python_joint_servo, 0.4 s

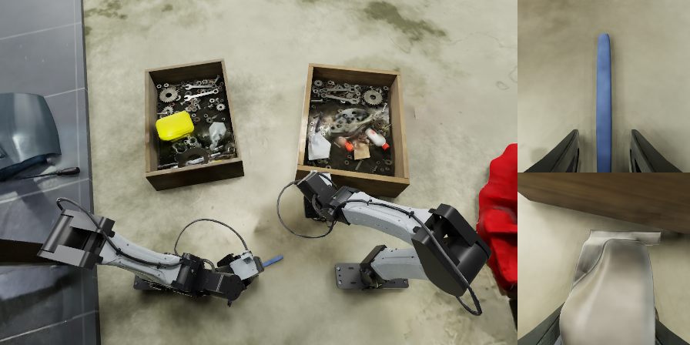R joints 43 77 32 -27 15 37, 213 -151 32, 40 2 -92, 6 -100 1, 45. L joints -104 62 8 2 -25 -28, 17 53 19, 29 -64 -71, -92 -40 -1, 37. Camera -125 15 916, 46 2 -89, 0 -100 -2
right.servo_j([0.744, 1.336, 0.564, -0.477, 0.257, 0.642])
right.gripper.move(0.045)
left.servo_j([-1.809, 1.082, 0.133, 0.037, -0.444, -0.492])
left.gripper.move(0.037)

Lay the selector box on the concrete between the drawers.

right.servo_j([0.818, 1.291, 0.539, -0.516, 0.282, 0.717])
right.gripper.move(0.037)
left.gripper.move(0.036)
